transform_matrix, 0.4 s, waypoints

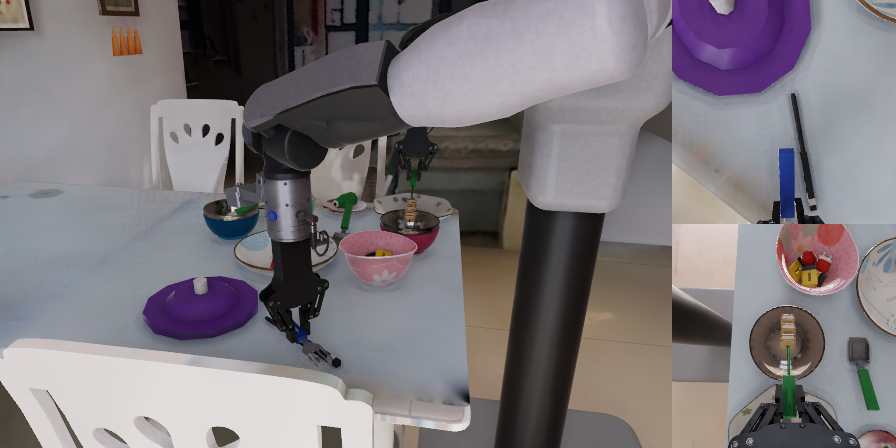R 262 -126 139, 0 44 -90, 100 1 0, 13. L 384 359 53, -4 -2 -100, -70 -71 4, 15. Camera 218 936 431, 18 -92 -36, -98 -19 0
right matrix: -0.011 1.000 -0.001 0.262 0.899 0.010 0.439 -0.126 0.439 0.004 -0.899 0.139; gripper: 0.013
left matrix: 0.709 -0.704 -0.039 0.384 -0.705 -0.709 -0.017 0.359 -0.015 0.040 -0.999 0.053; gripper: 0.015

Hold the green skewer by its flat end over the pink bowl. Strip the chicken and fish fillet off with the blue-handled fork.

right matrix: -0.004 1.000 0.004 0.291 0.758 0.001 0.653 -0.064 0.653 0.005 -0.758 0.142; gripper: 0.000
left matrix: 0.539 -0.839 0.073 0.366 -0.775 -0.528 -0.347 0.268 0.330 0.130 -0.935 0.102; gripper: 0.000
